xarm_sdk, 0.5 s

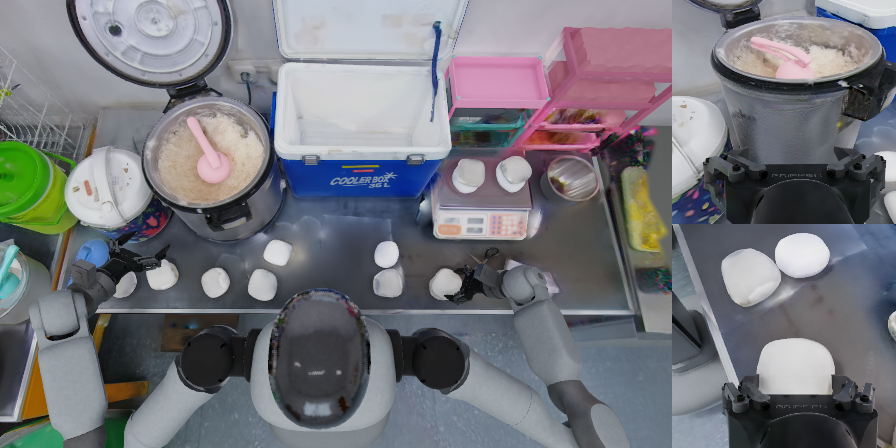R 228 -390 53, 18 38 -91, 91 -42 0, 81. L 303 472 286, 77 -29 -57, -37 -93 -2, 102. Camera -12 -14 1308, 33 -1 -94, 1 -100 1
right.set_servo_cartesian([227.8, -390.2, 53.1, -180.0, -25.1, 65.0])
right.set_gripper_position(678)
left.set_servo_cartesian([302.6, 472.1, 285.7, -177.8, -55.0, -23.2])
left.set_gripper_position(850)

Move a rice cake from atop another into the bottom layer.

right.set_servo_cartesian([232.1, -370.0, 84.8, -180.5, -25.7, 65.5])
right.set_gripper_position(646)
